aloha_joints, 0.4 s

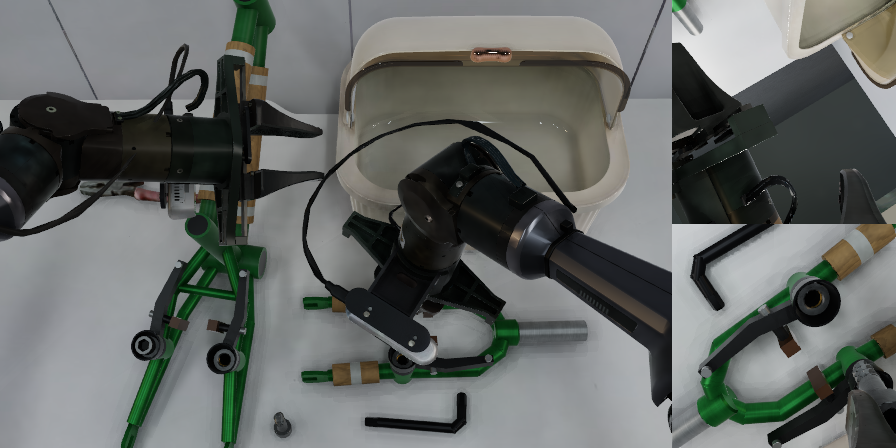R joints 40 115 -91 -2 62 -108, 337 -38 164, 10 10 -99, 52 84 14, 19. L joints -9 104 -78 -73 57 -45, 409 61 309, 26 -86 -44, 87 2 49, 33. Camera -13 -8 852, 54 6 -84, 3 -100 -5
[-0.160, 1.812, -1.369, -1.273, 0.997, -0.786, 0.34, 0.691, 2.006, -1.592, -0.042, 1.081, -1.880, 0.20]

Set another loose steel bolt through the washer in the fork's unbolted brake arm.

[-0.160, 1.812, -1.369, -1.273, 0.997, -0.786, 0.34, 0.705, 2.049, -1.611, -0.052, 1.134, -1.936, 0.00]
